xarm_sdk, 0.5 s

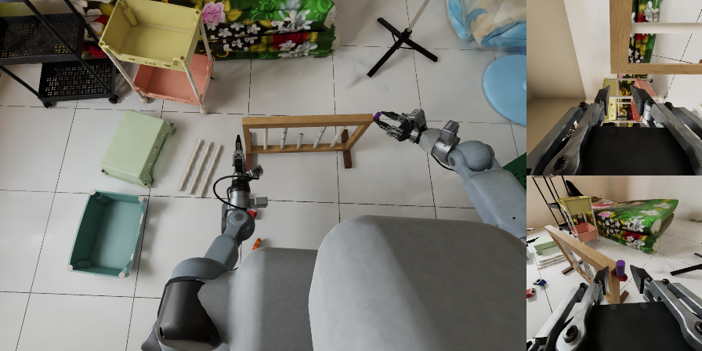R 559 -259 322, 61 67 -42, 74 -68 0, 41. L 459 219 289, 99 10 0, 0 -1 -100, 36. Camera 75 114 1201, 28 1 -96, 6 -100 0
right.set_servo_cartesian([558.6, -259.3, 321.9, -179.8, -64.9, 47.2])
right.set_gripper_position(341)
left.set_servo_cartesian([459.1, 219.0, 288.8, -90.1, -0.6, -84.2])
left.set_gripper_position(303)

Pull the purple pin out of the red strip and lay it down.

right.set_servo_cartesian([562.2, -256.8, 319.1, -179.6, -64.9, 47.0])
right.set_gripper_position(0)
left.set_gripper_position(291)
